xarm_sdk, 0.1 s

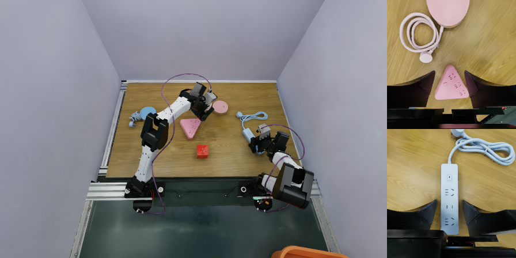R 266 -322 25, 75 31 -59, 41 -91 3, 69. L 429 -5 81, 31 -45 -84, -82 -58 1, 79. Camera -162 59 955, 49 -2 -87, -1 -100 1
right.set_servo_cartesian([265.6, -322.4, 24.8, 177.1, -54.0, 26.5])
right.set_gripper_position(710)
left.set_servo_cartesian([428.8, -4.9, 80.6, 179.5, -32.8, -54.6])
left.set_gripper_position(812)

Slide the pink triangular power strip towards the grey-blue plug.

right.set_servo_cartesian([252.9, -318.9, 54.4, 180.3, -54.2, 25.3])
right.set_gripper_position(718)
left.set_servo_cartesian([428.8, -4.8, 83.7, 179.6, -33.2, -54.6])
left.set_gripper_position(809)
